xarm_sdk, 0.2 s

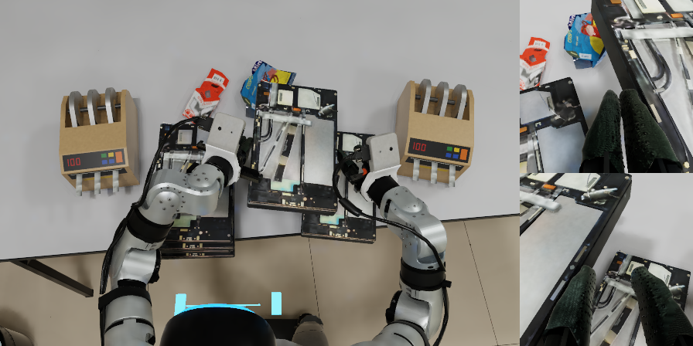R 379 -183 187, 83 35 -43, 31 -94 -16, 27. L 393 6 206, 74 -35 -57, -39 -92 6, 0. Camera 13 -7 944, 40 -2 -92, -2 -100 1
right.set_servo_cartesian([379.4, -182.7, 187.3, -159.5, -62.9, -0.1])
right.set_gripper_position(308)
left.set_servo_cartesian([393.0, 5.7, 205.9, 174.1, -55.0, -17.9])
left.set_gripper_position(0)

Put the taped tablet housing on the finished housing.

right.set_servo_cartesian([383.3, -234.6, 194.7, -151.7, -65.2, -5.5])
right.set_gripper_position(326)
left.set_servo_cartesian([387.9, -78.8, 202.2, 173.1, -54.9, -22.1])
